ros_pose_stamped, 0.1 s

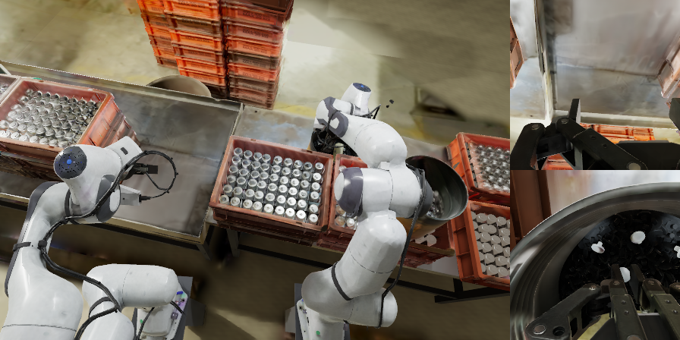R 616 -320 156, -16 18 -97, 96 -21 -20, 14. L 347 352 388, 46 -1 -89, 1 100 -1, 88. Camera -84 -37 1192, 49 1 -87, 6 -100 1
right_pose: {position: {x: 0.6164, y: -0.3196, z: 0.1556}, orientation: {x: -0.779, y: -0.615, z: 0.007, w: 0.121}}
right_gripper: {position: 0.0137}
left_pose: {position: {x: 0.3474, y: 0.3523, z: 0.3881}, orientation: {x: 0.006, y: 0.972, z: -0.004, w: 0.235}}
left_gripper: {position: 0.0884}

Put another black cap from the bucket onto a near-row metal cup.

right_pose: {position: {x: 0.6234, y: -0.3323, z: 0.1526}, orientation: {x: -0.703, y: -0.701, z: 0.037, w: 0.110}}
right_gripper: {position: 0.0002}
